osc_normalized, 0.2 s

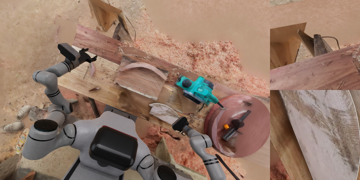R 130 -432 54, -9 -12 -99, 92 -40 -3, 64. L 341 328 126, 57 -15 -81, -29 -96 -3, 64. Camera 313 14 908, -9 -4 -99, 39 -92 0

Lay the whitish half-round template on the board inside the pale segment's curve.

[-0.044, -0.066, -0.023, -0.011, -0.028, -0.016, -1.00, 0.000, 0.000, 0.000, 0.000, 0.000, 0.000, -1.00]
